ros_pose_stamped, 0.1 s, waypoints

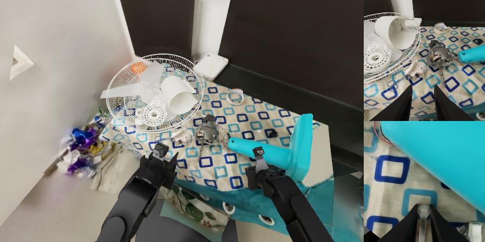R 366 -237 16, 49 9 -87, 20 -98 1, 17. L 379 57 178, 79 -40 -47, -45 -89 0, 30. Base. Camera 218 24 655, 50 0 -87, 0 -100 0
right_pose: {position: {x: 0.3658, y: -0.2365, z: 0.0157}, orientation: {x: -0.961, y: -0.098, z: -0.257, w: 0.023}}
right_gripper: {position: 0.0172}
left_pose: {position: {x: 0.3792, y: 0.0570, z: 0.1775}, orientation: {x: 0.832, y: -0.200, z: 0.503, w: 0.118}}
left_gripper: {position: 0.0303}
base: {forward: 0.0000, left: 0.0000, turn_left: 0.000}

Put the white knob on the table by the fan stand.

right_pose: {position: {x: 0.3670, y: -0.2359, z: 0.0338}, orientation: {x: -0.961, y: -0.099, z: -0.257, w: 0.021}}
right_gripper: {position: 0.0023}
left_pose: {position: {x: 0.3792, y: 0.0575, z: 0.1773}, orientation: {x: 0.833, y: -0.195, z: 0.505, w: 0.112}}
left_gripper: {position: 0.0305}
base: {forward: -0.0007, left: -0.0002, turn_left: 0.000}
